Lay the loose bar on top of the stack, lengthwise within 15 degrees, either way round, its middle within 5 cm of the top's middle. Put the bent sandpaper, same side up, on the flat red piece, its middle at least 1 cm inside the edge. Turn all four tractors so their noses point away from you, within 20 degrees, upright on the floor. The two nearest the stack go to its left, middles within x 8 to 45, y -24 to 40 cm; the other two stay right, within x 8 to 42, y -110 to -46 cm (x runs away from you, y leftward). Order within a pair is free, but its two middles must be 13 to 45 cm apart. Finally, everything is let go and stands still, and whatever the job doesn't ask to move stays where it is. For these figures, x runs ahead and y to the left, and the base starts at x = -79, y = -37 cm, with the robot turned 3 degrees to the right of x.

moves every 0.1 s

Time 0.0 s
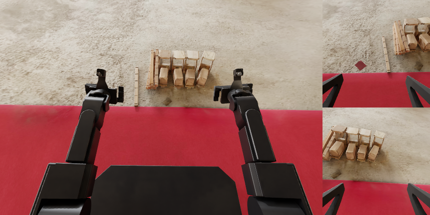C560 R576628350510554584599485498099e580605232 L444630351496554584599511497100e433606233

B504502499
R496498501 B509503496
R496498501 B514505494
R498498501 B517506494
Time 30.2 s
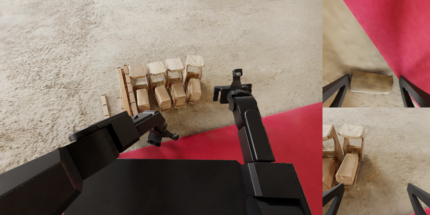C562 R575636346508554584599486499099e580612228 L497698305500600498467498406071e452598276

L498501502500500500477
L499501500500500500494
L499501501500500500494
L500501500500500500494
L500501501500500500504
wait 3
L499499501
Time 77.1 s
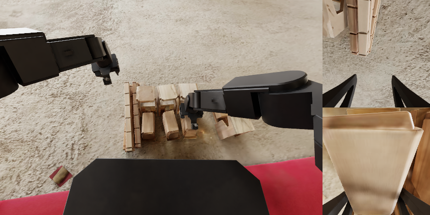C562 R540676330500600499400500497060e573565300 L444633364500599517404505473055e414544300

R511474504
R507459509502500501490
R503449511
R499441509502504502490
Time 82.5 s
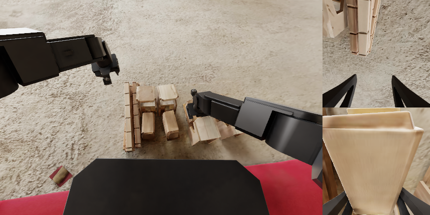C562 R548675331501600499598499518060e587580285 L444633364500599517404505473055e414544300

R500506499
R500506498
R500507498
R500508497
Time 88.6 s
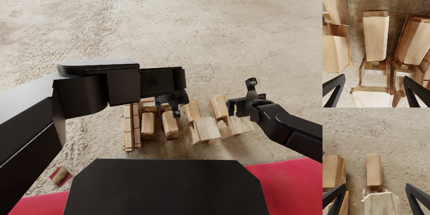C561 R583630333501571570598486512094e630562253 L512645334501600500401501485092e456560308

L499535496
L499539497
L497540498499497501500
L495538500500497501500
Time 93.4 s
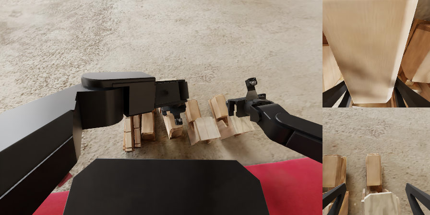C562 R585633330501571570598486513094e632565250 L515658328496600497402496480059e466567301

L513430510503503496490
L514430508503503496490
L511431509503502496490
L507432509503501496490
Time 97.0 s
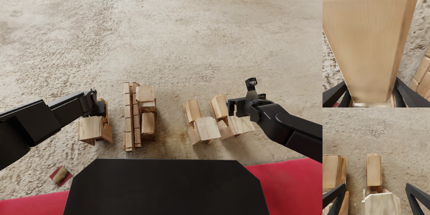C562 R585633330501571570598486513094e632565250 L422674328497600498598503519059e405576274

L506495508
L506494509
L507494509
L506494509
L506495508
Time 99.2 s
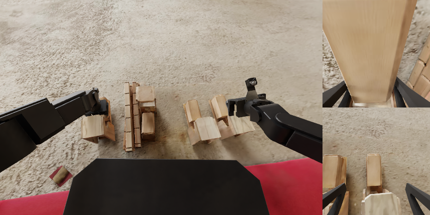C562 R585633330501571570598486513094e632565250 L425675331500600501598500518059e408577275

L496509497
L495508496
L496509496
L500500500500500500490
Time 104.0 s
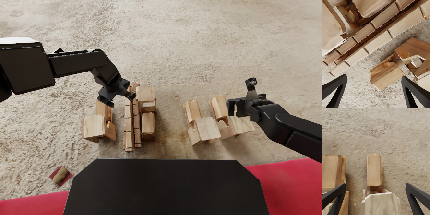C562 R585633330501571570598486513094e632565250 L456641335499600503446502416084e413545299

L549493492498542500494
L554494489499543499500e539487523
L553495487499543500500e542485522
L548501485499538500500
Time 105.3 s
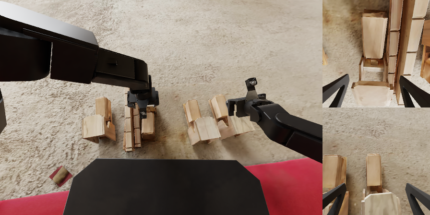C562 R585633330501571570598486513094e632565250 L484644328499600501400499491080e439540310

L503500498
L502500499
hold
hold
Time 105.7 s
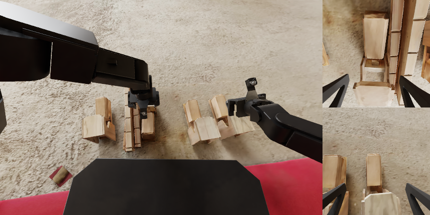C562 R585633330501571570598486513094e632565250 L485643328500600501400500491080e439540310

hold
L501506500
L501511500
L501524500
L502533504500501501500
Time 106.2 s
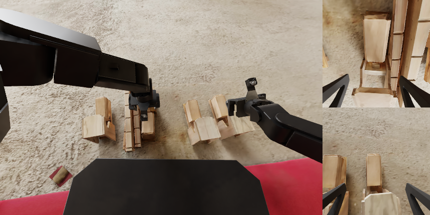C562 R585633330501571570598486513094e632565250 L486649327501600500400501492080e440544309

L503537503e514532493
L501537503500501502500e513534491
L502529501
L501517506
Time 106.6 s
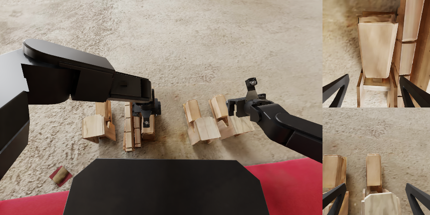C562 R585633330501571570598486513094e632565250 L487662326500600498400500493080e444554307

L500506507
L499502507
L499501505
L499501504
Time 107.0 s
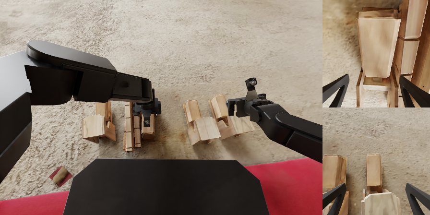C562 R585633330501571570598486513094e632565250 L487662327500600499400500493080e445555307

L500500504
L500500504
L500500503
L500500503
L500500502
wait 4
L500505500
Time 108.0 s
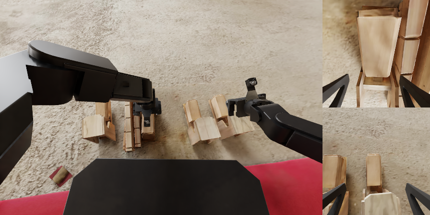C562 R585633330501571570598486513094e632565250 L487662327500600500400500493080e446555307

L501509501
L501516502
L500523498
L498528495e506525489
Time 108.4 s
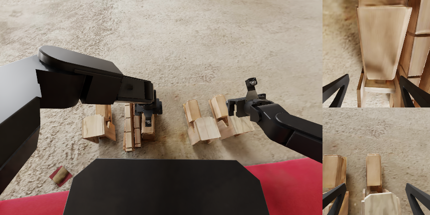C562 R585633330501571570598486513094e632565250 L488667329499600501400499495080e449559305

L497528496e505526488
L499522495499497499500
L500516498
L500508501
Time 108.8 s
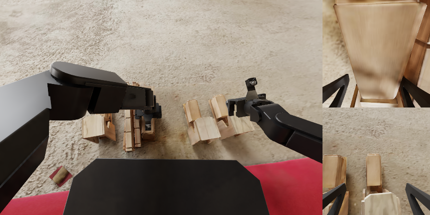C562 R585633330501571570598486513094e632565250 L487675329499600501400499495080e451565303

L499505500
L499503497
L500503497
L500503496
L500503496
L500503497
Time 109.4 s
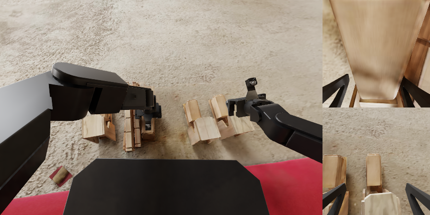C562 R585633330501571570598486513094e632565250 L487675329499600501400499494080e452565302

L500503498
hold
hold
hold
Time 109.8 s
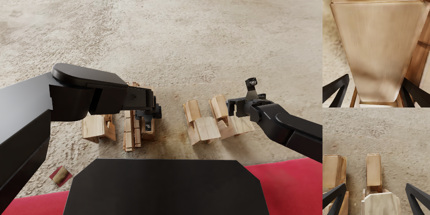C562 R585633330501571570598486513094e632565250 L487675328499600501400499494080e452566302

L499501500500500500460
L499501500500500500460
L501501500500500499460
L501501500500500499460
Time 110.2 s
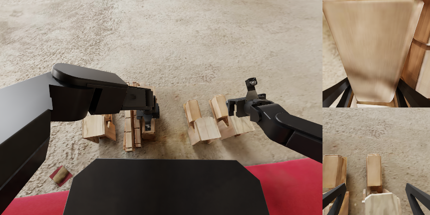C562 R585633330501571570598486513094e632565250 L487675328499600500400499494063e452566302

L500501500500500499460
L500501499500500500460
L502500500
L503499500
L506496500
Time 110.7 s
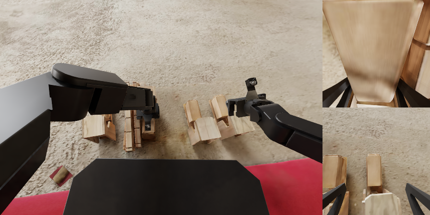C562 R585633330501571570598486513094e632565250 L487675328499600500400499494063e452566302

L510493500
L514482501
L516473501
L516458507501501497490
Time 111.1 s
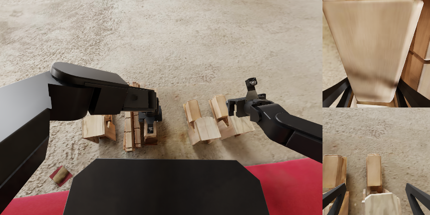C562 R585633330501571570598486513094e632565250 L491672323498600497400498494063e451564303

L511445517503501498490
L502436520504500499490
L499433517504500499490e472461512
L499432510502499497490
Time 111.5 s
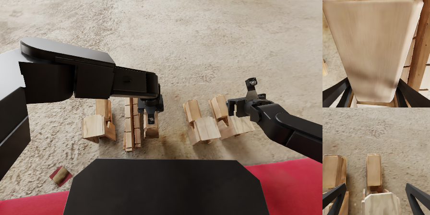C562 R585633330501571570598486513094e632565250 L491651326498600498400498492063e442552307

L498433506502496497490
L486437507503489498490
L477442510504484498490
L463453508503476498490
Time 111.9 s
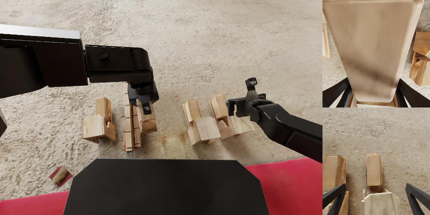C562 R585633330501571570598486513094e632565250 L483630326498600498404497472063e427546305

L455462506503471498490
L450478502502467497490e445527462
L448491496500465497490e450520461
L441494505502464500490
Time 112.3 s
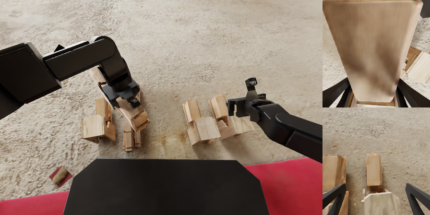C562 R585633330501571570598486513094e632565250 L468624322501600497422499437063e409554293

L432494514503461502490
L430494510502461502490
L431496502501465503490e459470472
L436496499501466502490e464475470
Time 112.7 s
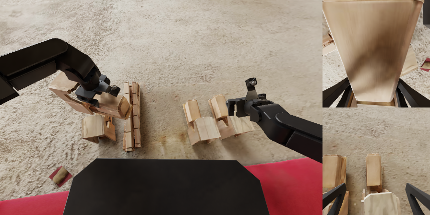C562 R585633330501571570598486513094e632565250 L441625324501600498475499403063e391549279

L437492501501466502490
L439491504502465501490
L438495500501465501490
L437497498501465501490
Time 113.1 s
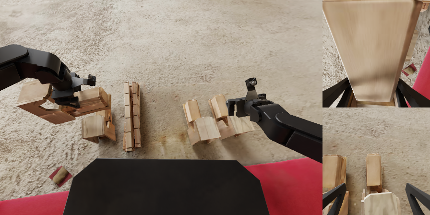C562 R585633330501571570598486513094e632565250 L418624323501600499525499403063e381544267

L437498499501464501490
L439506500501464501490
L440514500501465501490
L449527498500464501490
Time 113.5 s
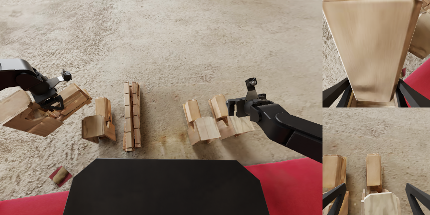C562 R585633330501571570598486513094e632565250 L396631322500600500571500429063e377544259

L456535499500464501490
L471544500500465500490e509530499
L484550504501465500490e516539504
L501552506501466497490
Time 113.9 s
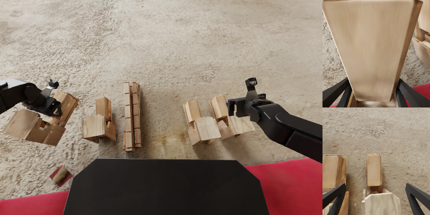C562 R585633330501571570598486513094e632565250 L384650321498600499597502476063e381555259

L504551505500468498490
L500541508502473499490
L496535506501477500490
L494524504500483500490
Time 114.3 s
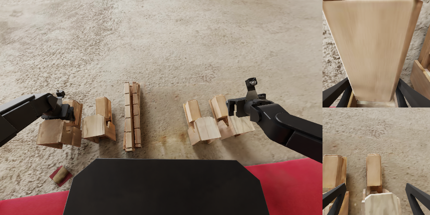C562 R585633330501571570598486513094e632565250 L387669321500600498599501511063e390568263

L494517504501488500490
L495506506502494500490
L497501507
L499497508
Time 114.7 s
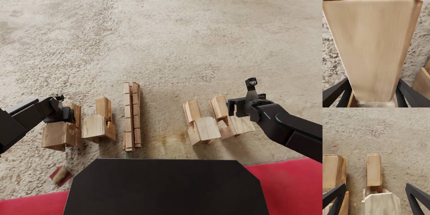C562 R585633330501571570598486513094e632565250 L385673320499600498598502519063e394571265

L499495509
L500494510
L501494510
L501494510
L501494510
L502495510
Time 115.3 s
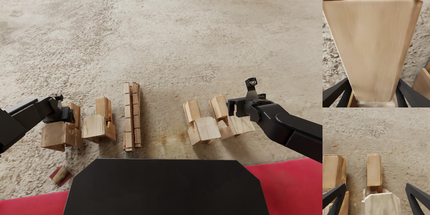C562 R585633330501571570598486513094e632565250 L384673321499600499598502519063e394571265

L502496508
L501499504
hold
hold
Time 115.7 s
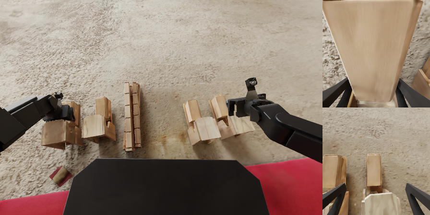C562 R585633330501571570598486513094e632565250 L384672322499600500598501519063e394570266

hold
L500503500
L500506500
L500508500
L498509499
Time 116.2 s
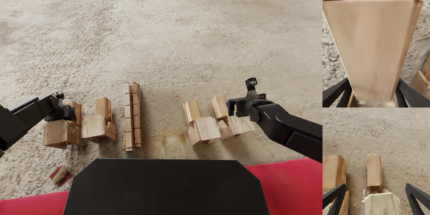C562 R585633330501571570598486513094e632565250 L385673323500600501598500519063e395571267

L497507498
L496506497
L497506497
L496506498
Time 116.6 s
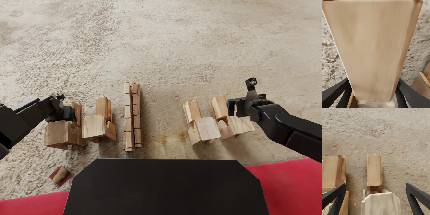C562 R585633330501571570598486513094e632565250 L385675322500600500598500520063e396572268

L498507498
L498507499
L500500500500500500490
L500500500
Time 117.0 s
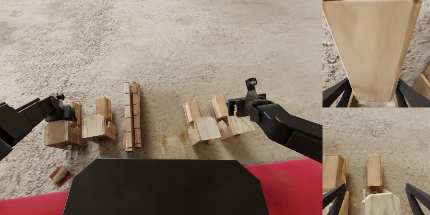C562 R585633330501571570598486513094e632565250 L385675323500600500598500520063e397572269

L502501499
L500502497
L500503497499501500533
L499503497499501500533
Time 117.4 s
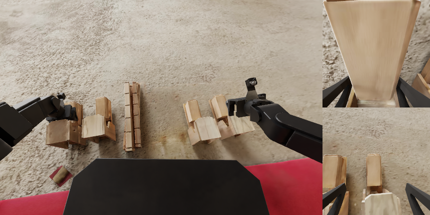C562 R585633330501571570598486513094e632565250 L386675324501600501598499519077e397572269

L498503497499500500528
L497505493499500500508
L497506492
L499505493
L499504495
L499504495
L499504495
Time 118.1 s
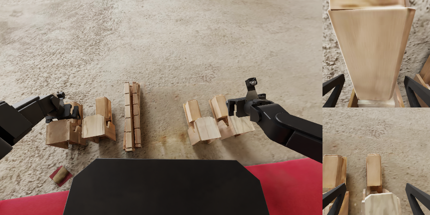C562 R585633330501571570598486513094e632565250 L385674324501600501598498519094e397572269

L500503496
L500502498
hold
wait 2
L500495501
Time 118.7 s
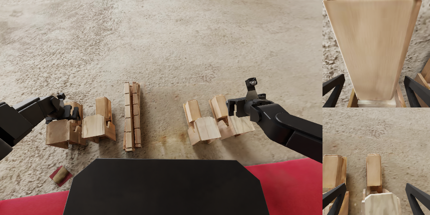C562 R585633330501571570598486513094e632565250 L385675324501600501598499519094e396572268

L499490500
L500478502502500501500
L501470504504500502500
L504458514512503501500
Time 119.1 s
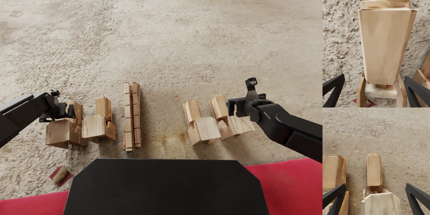C562 R585633330501571570598486513094e632565250 L383666324497600505598502521094e389567262

L505451523519503502500
L503447525525503502500
L502447526528504500500
L499452511527503498500
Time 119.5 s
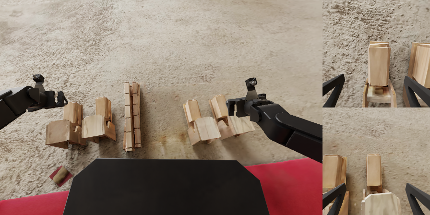C562 R585633330501571570598486513094e632565250 L381645334495591541598497520094e379559249

L495456499527502497500e480484456
L494468483521503497500e483483456
L497478477517502496500
L499487480512502499500
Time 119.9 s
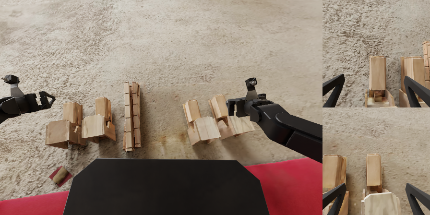C562 R585633330501571570598486513094e632565250 L377633328498574567598488516094e372552234

L500494483508502500500
L504497494505501499500
L503499497
L503497503
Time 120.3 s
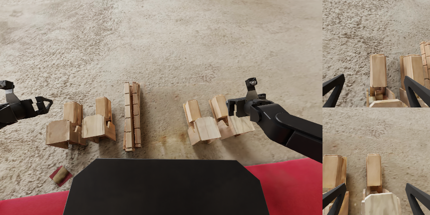C562 R585633330501571570598486513094e632565250 L377633325499571571598487514094e371550231

L502498502
L501499501
L501499501
hold
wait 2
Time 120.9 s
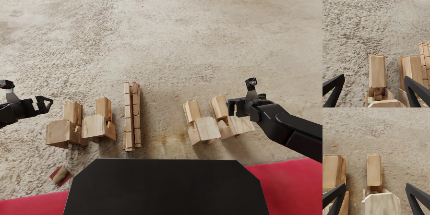C562 R585633330501571570598486513094e632565250 L378632325500570571598486514094e371550231

hold
hold
hold
hold
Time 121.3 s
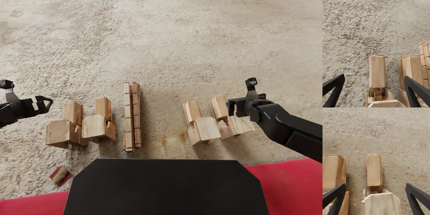C562 R585633330501571570598486513094e632565250 L378632325500570571598486514094e371550231

hold
hold
hold
hold
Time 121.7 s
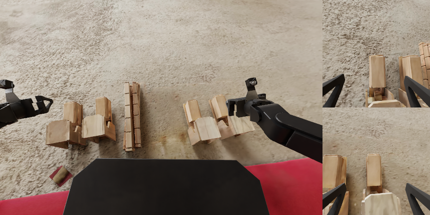C562 R585633330501571570598486513094e632565250 L378632325500570571598486514094e371550231

hold
hold
hold
hold
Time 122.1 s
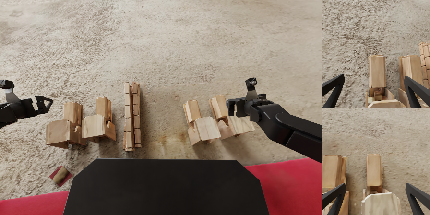C562 R585633330501571570598486513094e632565250 L378632325500570571598486514094e371550231

done
